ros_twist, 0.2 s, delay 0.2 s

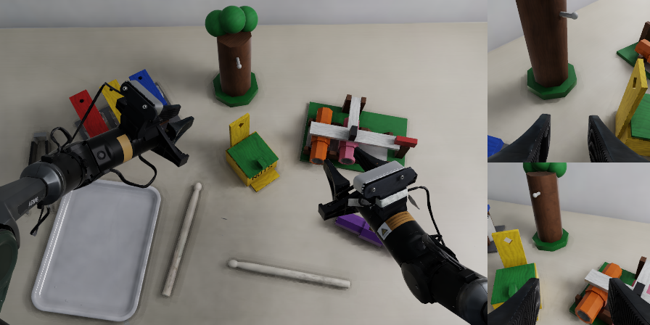R 304 -166 182, 87 39 -29, 39 -92 -4, 50. L 414 117 143, 64 -61 -47, -70 -71 -4, 27. Camera -2 1 856, 41 0 -91, 0 -100 0

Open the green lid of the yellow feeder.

right_twist: {linear: {x: 0.024, y: 0.090, z: -0.093}, angular: {x: -0.07, y: 0.11, z: 0.22}}
right_gripper: {position: 0.042}
left_twist: {linear: {x: 0.042, y: 0.129, z: 0.036}, angular: {x: -0.05, y: -0.07, z: 0.32}}
left_gripper: {position: 0.028}
